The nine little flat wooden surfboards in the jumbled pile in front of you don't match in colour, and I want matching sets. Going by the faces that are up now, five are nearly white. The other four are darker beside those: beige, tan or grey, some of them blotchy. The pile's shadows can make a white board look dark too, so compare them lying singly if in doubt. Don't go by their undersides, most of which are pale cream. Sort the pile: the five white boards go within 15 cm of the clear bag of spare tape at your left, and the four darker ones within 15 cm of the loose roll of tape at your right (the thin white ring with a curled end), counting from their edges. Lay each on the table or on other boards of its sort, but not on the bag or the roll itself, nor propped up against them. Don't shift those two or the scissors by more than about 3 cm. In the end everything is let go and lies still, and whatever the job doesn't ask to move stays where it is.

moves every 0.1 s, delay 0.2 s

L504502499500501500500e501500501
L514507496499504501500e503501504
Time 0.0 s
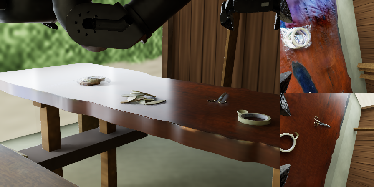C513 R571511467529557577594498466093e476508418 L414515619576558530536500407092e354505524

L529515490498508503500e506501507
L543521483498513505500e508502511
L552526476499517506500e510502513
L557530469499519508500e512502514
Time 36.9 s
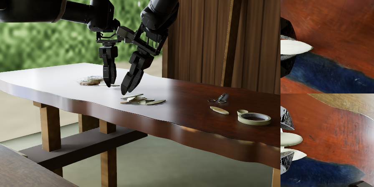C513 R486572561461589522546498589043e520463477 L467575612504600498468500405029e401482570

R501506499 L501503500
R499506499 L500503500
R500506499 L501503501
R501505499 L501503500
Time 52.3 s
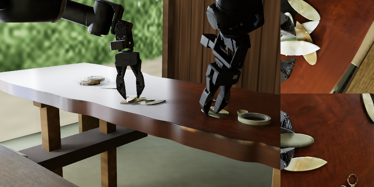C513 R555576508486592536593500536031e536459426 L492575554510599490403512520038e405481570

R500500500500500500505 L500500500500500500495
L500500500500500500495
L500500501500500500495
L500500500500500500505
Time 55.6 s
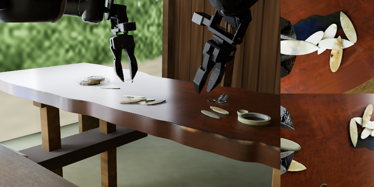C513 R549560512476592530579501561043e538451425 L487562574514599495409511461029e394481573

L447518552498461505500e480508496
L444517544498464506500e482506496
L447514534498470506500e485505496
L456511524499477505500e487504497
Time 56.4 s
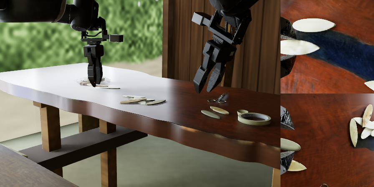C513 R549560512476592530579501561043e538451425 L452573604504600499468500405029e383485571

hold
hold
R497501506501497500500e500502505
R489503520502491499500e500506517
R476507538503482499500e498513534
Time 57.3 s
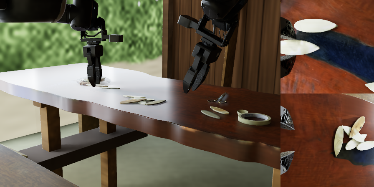C513 R537563527468591526558497582043e536457440 L452573604504600499469501405029e382485570

R424516537501464500500e466526560
R428514525500467500500e463522553
R437511517499472499500e464518543
R452508509499479499500e470513531
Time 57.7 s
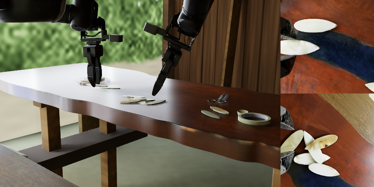C513 R507569544459591508508495600043e526467464 L452573604504600499469501405029e382485570

R470504506500488500500e481508518
R490502503500496500500e492503507
R498500502
hold
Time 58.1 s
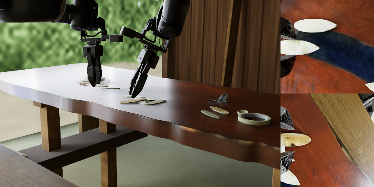C513 R490572547460591496482497598043e516472476 L452573604504600499469500405029e382485570

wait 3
R499501501 L500501500
R498503500 L500502500
R499505499 L500503500
R499506499 L500504499
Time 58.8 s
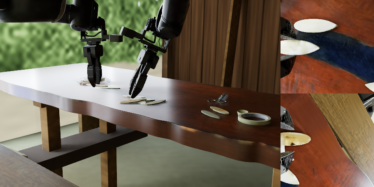C513 R490572547460591496482496598043e515472476 L452573604504600499469501405029e382485570

R499506499 L500504499
R499506499 L500504499
R499505498 L500503500
R500505498 L500503499
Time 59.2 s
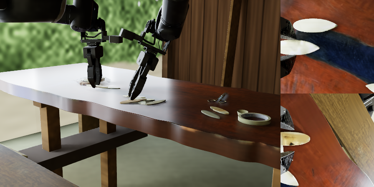C513 R490574547459591496482496598043e514473477 L452574604504600500469501405029e383486570

R500506499 L500504499
R500506499 L500504499
R500506498 L499504499
R501506498 L500504500
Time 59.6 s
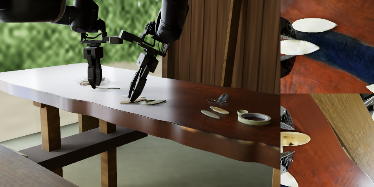C513 R490575547459591496482496598043e513474477 L452575604504600499469501405029e383486570

R500505499 L500504500
R500504499 L500502499
R500502499
R501502499
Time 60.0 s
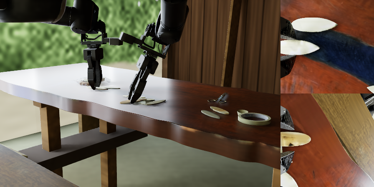C513 R490577547459591496482496598043e512474478 L452576604504600499469501405029e383486570

hold
hold
hold
hold
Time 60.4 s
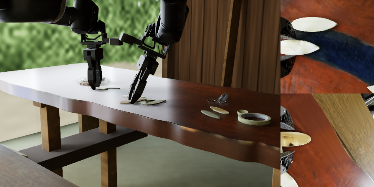C513 R490577547459591496482496598043e512474478 L452576604504600499469501405029e383487569

R500501499500500500481 L500500500500500500514
R500501499500500500481 L500500500500500500514
R500501499500500500485 L500500500500500500511
R501500499500500500493 L500500500500500500505
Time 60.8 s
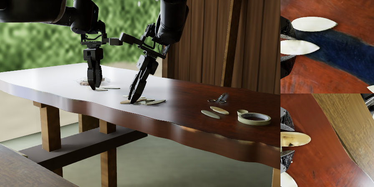C513 R490577547459591496482496598035e512474478 L452576604504600499469501405035e383487569

R502500499500500500495
R502500499500500500495
R502500500500501500495
R501500500500501499505
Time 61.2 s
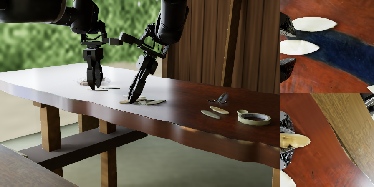C513 R489577547459591496481496598030e512474478 L452576604504600499469501405043e383487569

hold
Re499500501
hold
hold
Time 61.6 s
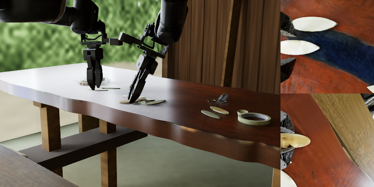C513 R489577547460591496482496598030e513474477 L452576604504600499469501405043e383487570

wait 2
R501492500 L500492500
R501484500 L500484500
R504474498500508501500 L504475498500509500500
R507469496500516501500 L508471495500517500500
R509466492501518501500 L510469492501520500500
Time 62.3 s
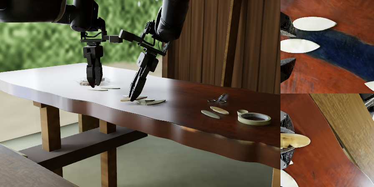C513 R491572546460592497488498599030e518472472 L453571603504600498464499407043e382484571

R508465491502517501500 L511469490501520500500
R504477495502509501500 L507482494501511500500
R499490500 L502494500
R496497502 L498500501
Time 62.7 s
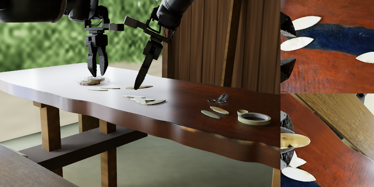C513 R495562542461592506510497599030e528467460 L457561599504600497444500417043e380479575

R498498502 L499499502
R499498502 L499499502
R499498501 L499499502
hold
hold
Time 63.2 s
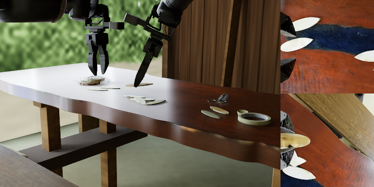C513 R495561542460591507510496599030e529466458 L457560599504600498443500418043e380479576

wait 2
R504502498500504501500e502501495
R515507490501513505500e506503479
R531514476501524509500e510504458
R550520461500533509500e512503441
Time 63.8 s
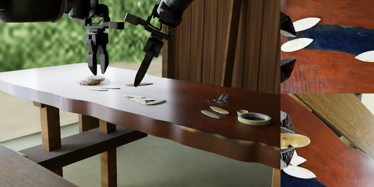C513 R496561542459590511515495599029e530466455 L457560599503600498443500418043e380479576

R564522449500539508500e509498430
R572521437499542506500e504492426
R575520427497542503500e499487428
R568515426496537500500e495483438
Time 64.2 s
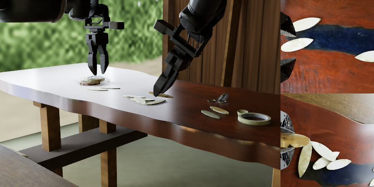C513 R518567527459585534562498579029e534466433 L457560599503600498443500418043e380479576

R554510434496528498500e494483452
R531504457497516498500e495488471
R510501483499506500500e498495489
hold
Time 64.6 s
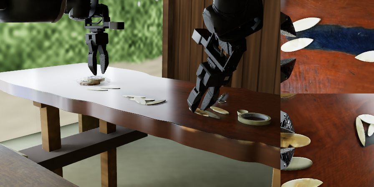C513 R546573498481587545592500539029e532460409 L457560599503600498443500418043e380479576

hold
hold
hold
hold
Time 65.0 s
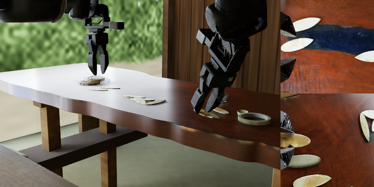C513 R546573497480587546592501538029e532459407 L457560599503600498443500418043e382480575

L510505491499504499500e505503498
L537515468497514496500e521511493
L569525435494525493500e541519485
L587527406492532491500e555521477
L586521395492534490500e558518473
L571512402493530491500e550512474
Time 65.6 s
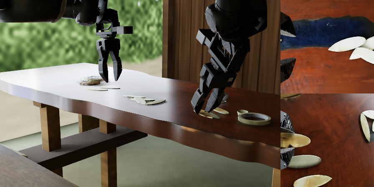C513 R546573498480587546592501538029e532459407 L480568577510599489421502439043e392484570

L544505433495519494500e533507481
L518501472498507497500e513503492
L504500496
hold
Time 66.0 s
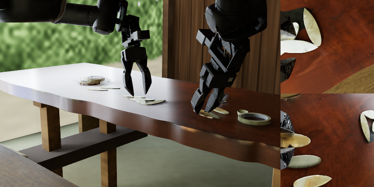C513 R546573498480587546592501538029e532459407 L500571550514597479407506464043e407488563

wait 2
R500502500 L501502499
R500503500 L501504500
R499503499 L500505499
R499504498 L500505498
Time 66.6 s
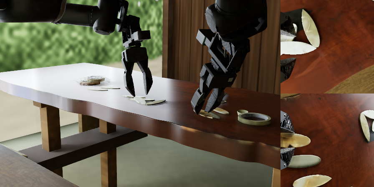C513 R546573498480587546592500538029e532459408 L500571550515597479407507464043e407488563

R499504499 L500505497
R500504499 L499506497
R500503499 L499505497
R500503498 L499505497
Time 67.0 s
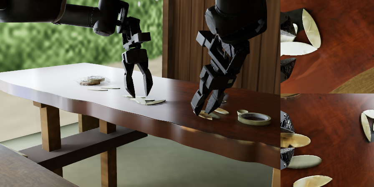C513 R546574498480587546592500538029e532460408 L500573550515597479407507464043e408488562

R499504499 L500505497
R499504499 L500506497
R499504499 L500506497
R499504499 L499506497
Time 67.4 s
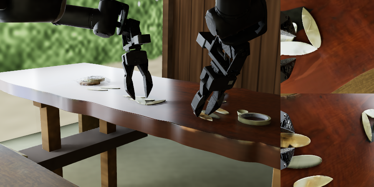C513 R546575498480587546592500538029e532461409 L500575550515597479407507464043e408489562

R499504499 L499505497
R499503499 L499503497
R500502498 L500502497
L500501497
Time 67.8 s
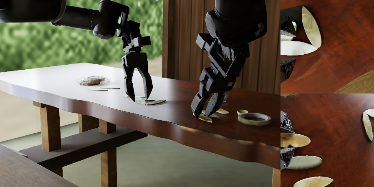C513 R546576498480587546592500538029e532461409 L500576550515597479407507464043e408489561

L500501497
L500501497
L500501497
hold
hold
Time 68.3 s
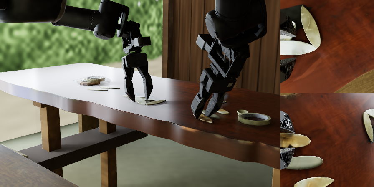C513 R546576498480587546592500538029e532461409 L500576550515597479407507464043e408489561

hold
hold
R500500500500500500515 L500500500500500500481
R500500500500500500515 L500500500500500500481
R500500500500500500511 L500500500500500500485
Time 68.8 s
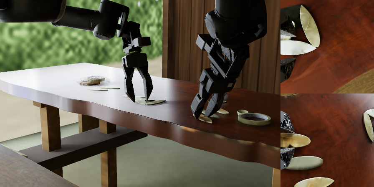C513 R545576498480587546592501538031e532461409 L500576549515597479407507464041e408489561

L499499501500500500494
L499499502500500500495
L499499501500500500495
L499500501500500500495
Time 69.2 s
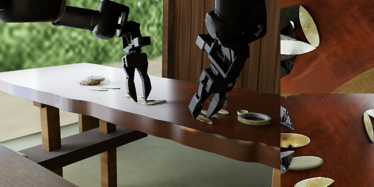C513 R545576498480587546592501538043e532461409 L500576549515597479407507465029e408489561

L499500501500500500505
hold
L499499502
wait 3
R500492500 L500492500
R500483500 L500484500
R498474506500492500500 L501475507500492500500
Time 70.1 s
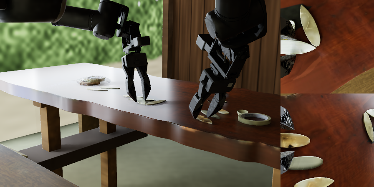C513 R545576497480587546592501539043e532461409 L500576549515597479407507465029e408489562

R495469513500484500500 L500470513501484500500
R494466518501481499500 L498468516501481499500
R491466520502481499500 L496469516500481499500
R494479514502489499500 L498482510500489499500
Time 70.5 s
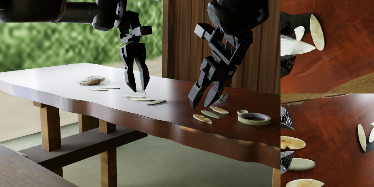C513 R543567498473587541585502552043e533458408 L499566553517597482413506451029e406488564

R499492508501497500500 L501493503
R500499502
R500499502
R500499502
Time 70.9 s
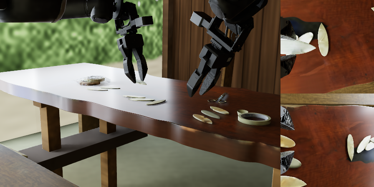C513 R541560502468587538578501563043e534456410 L498560556520597484420507440029e404488565

R500499502
R500499502
hold
hold
hold
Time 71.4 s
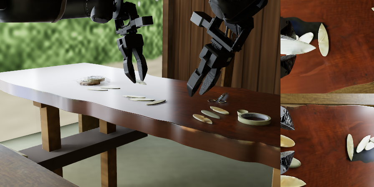C513 R541560503468587538578501563043e534456411 L498560556520597484420507440029e404488565

L500502506500499500500e500499500
L500506522500495501500e501498502
L498511545500490502500e501496504
L496512565500486502500e501493506
L491513578500483501500e501491508
L483514585499480501500e500491509
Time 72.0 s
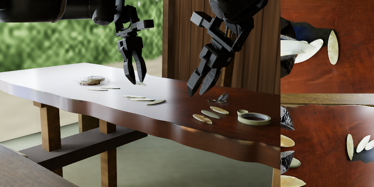C513 R541560503468587538578501563043e534456411 L498563567520597485426505433029e404487565

L476514584498479500500e500490508
L472512579497479499500e500490508
L469510569497480499500e501491508
L471508556498482498500e501492506
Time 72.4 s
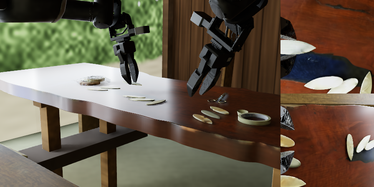C513 R541560503468587538578501563043e534456411 L490569600523597489446503416029e404483568

L477506540498486498500e500494505
L485503524498491499500e502495503
L495500511499496500500e502497501
L502499502
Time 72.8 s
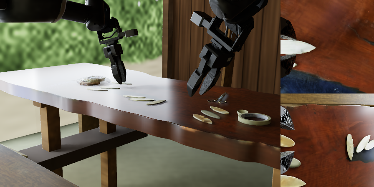C513 R541560503468587538578501563043e534456411 L479573620527596491467500406029e404481571

L504498499
L502499500
L502499500
L502499500
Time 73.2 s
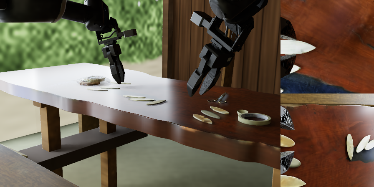C513 R541560503468587538578501563043e534456411 L479573621527596491469500405029e405480571

L502499500
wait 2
R498501504500498499500e501501503
R493504514502492497500e502505512
R485508528503484495500e504510525
R477513537503477493500e504513538
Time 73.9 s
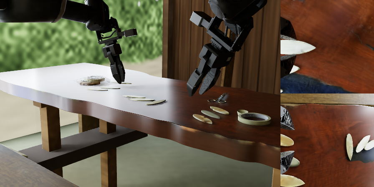C513 R541560505468587538576499565043e534457413 L479573621527596491469500405029e405480571

R469514546504471491500e503514549
R464516547504465488500e500512558
R460517545503461486500e496510564
R461517540501458484500e490506567
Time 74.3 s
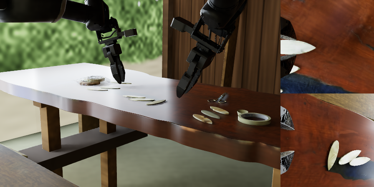C513 R530565521466589531546487588043e535462429 L479573621527596491469500405029e405480571

R466515534499457482500e485502568
R474513528498458481500e481498565
R484509522497461481500e477495559
R494506517496465480500e476493550
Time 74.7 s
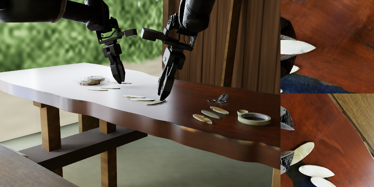C513 R513571539476596511475483595043e530464458 L479573621527596491469500405029e405480571

R501502515496471482500e478493541
R503500512497479486500e481494530
R506500507498488491500e489496517
R504500501498495496500e495499507
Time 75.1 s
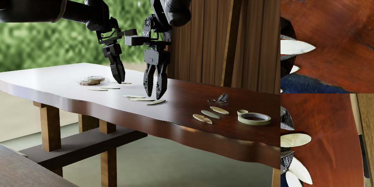C513 R511572545498600501435498576043e522461475 L479573621527596491469500405029e405480571

R503501498
R501501499
hold
hold
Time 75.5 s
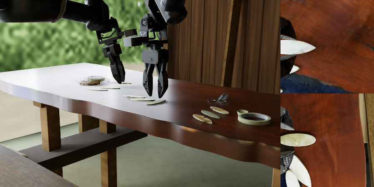C513 R513572546502600499432502573043e520461479 L479573621527596491469500405029e405480571

hold
R500503499 L500501500
R500504499 L500502500
R499505498 L500503500
R499505498 L500503500
R500506498 L500503500
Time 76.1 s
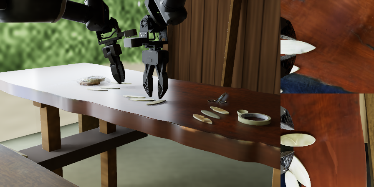C513 R512573545502600499432502573043e520461479 L479573621527596491469500405029e405480571

R500506498 L500502500
R500505497 L500502500
R500505498e499507496 L500503500
R501506499e499508497 L500503500
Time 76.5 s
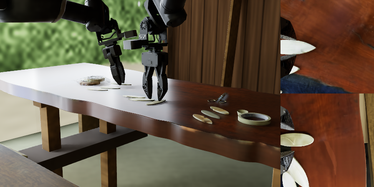C513 R512575545502600499432502573043e519462479 L479574621527596491469500405029e406480570

R499506499 L500503500
R501505500 L500503500
R499504501 L500504500
R500504500 L500503500
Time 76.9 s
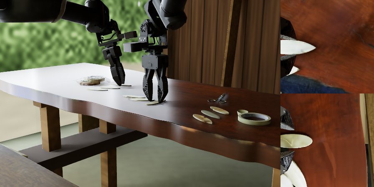C513 R512577545502600499432502573043e518465478 L479575621527596491469500405029e407480570

R500503499
R500500500
hold
hold
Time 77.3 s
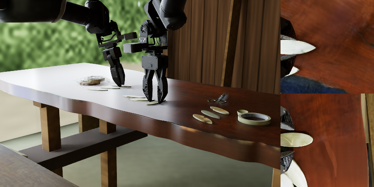C513 R512577545502600499432502573043e518465479 L479576621527596491469500405029e407480570

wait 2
R500500500500500500481 L500500500500500500514
R500500500500500500481 L500500500500500500514
R501501499500500500486 L500500500500500500512
R501501498500500500494 L500500500500500500505
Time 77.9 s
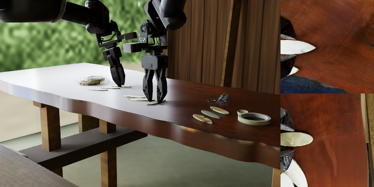C513 R512577546501600499432501573030e517465479 L479576621527596491469500405038e407480570

R501501498500500500495
R501501498500500500495
R501501499500500500505
R501501499
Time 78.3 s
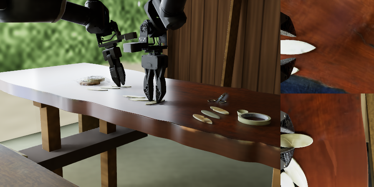C513 R512577546501600499431501573029e518465479 L479576621527596491469500405042e407480570

R501501499
R501501499
R501501499
R501501499
R501501499
R501501499
R501501499
R501501499
R501501499
R501501499
R501493499 L500492500
R501485499 L500484500
R504475498500509500500 L500476495500504500500
R507469496501517500500 L501473489500507500500
R509468490501519500500 L503471485500508500500
